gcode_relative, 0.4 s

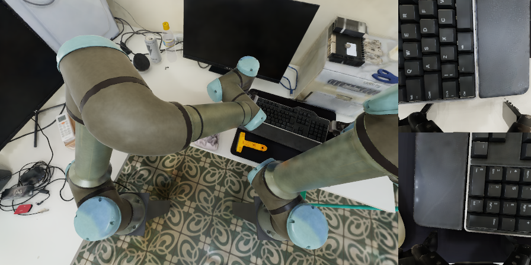R 319 -591 23, 0 -1 -100, 95 -32 1, 87. L 498 -149 18, 0 1 -100, -90 43 0, 87. Camera 60 1 763, 38 2 -92, 3 -100 -1

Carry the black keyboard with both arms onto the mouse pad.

T1 G91 G1 X-0.1 Y-0.1 Z-4.5 A0.0 B0.0 C0.0 S87.3
T2 G91 G1 X0.2 Y-0.3 Z-4.2 A0.0 B0.0 C0.0 S87.6
